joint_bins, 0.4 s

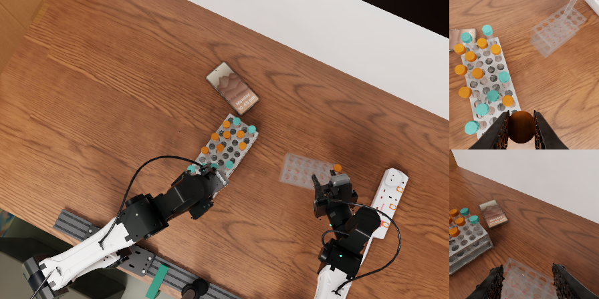R joints -3 82 52 1 -41 -19, 408 -163 233, 70 61 -37, 65 -76 -1, 38. L joints -34 64 63 -46 0 -5, 266 74 262, 59 -35 -73, -48 -88 4, 20. Camera 159 -11 1470, 16 8 -98, 44 -90 0

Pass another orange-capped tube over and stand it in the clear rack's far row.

143 103 114 103 111 111 109 141 197 193 115 203 223 43
